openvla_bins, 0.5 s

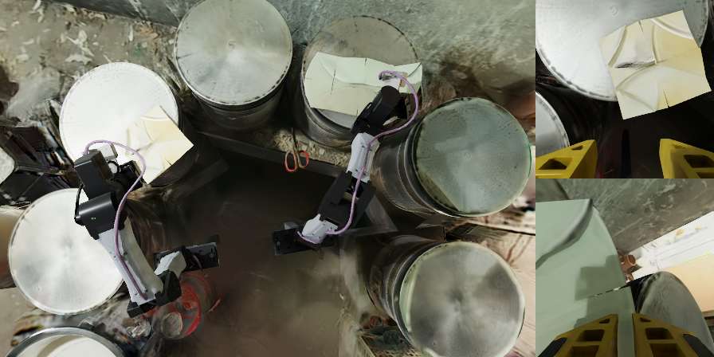R 434 -249 1169, 79 -44 43, 57 26 -78, 9. L -374 -16 991, -18 -34 92, 91 -41 3, 39. Camera 2111, 2 -7 -100

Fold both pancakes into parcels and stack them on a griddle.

128 128 128 128 129 128 0 128 128 128 128 128 128 108
